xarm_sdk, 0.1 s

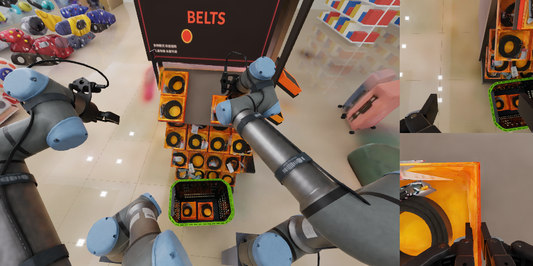R 620 -143 1278, 55 24 -80, 83 -1 56, 11. L 369 364 1306, 48 1 -88, -1 -100 -2, 88. Camera -48 -45 1777, 64 4 -77, 8 -100 1
right.set_servo_cartesian([619.7, -143.5, 1278.4, 145.1, -11.7, 97.5])
right.set_gripper_position(102)
left.set_servo_cartesian([369.4, 364.4, 1306.0, -178.9, -28.7, -0.8])
left.set_gripper_position(850)

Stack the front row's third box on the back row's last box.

right.set_servo_cartesian([614.9, -143.4, 1287.4, 144.9, -11.7, 97.4])
right.set_gripper_position(0)
